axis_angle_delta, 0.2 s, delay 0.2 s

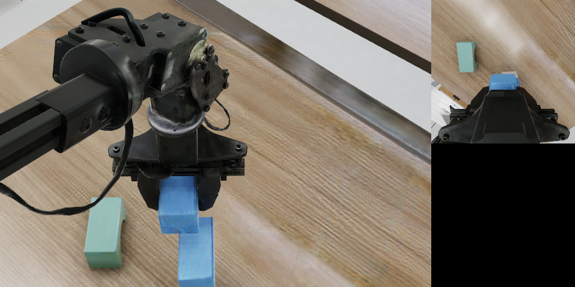R 254 55 131, 0 1 -100, 70 -72 0, 30. Camera 42 -189 596, 45 43 -78, 69 -72 0

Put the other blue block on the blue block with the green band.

position: -0.9 -2.4 0.2; rotation: 0.04 -0.02 1.00 1.5; gripper: 1.7
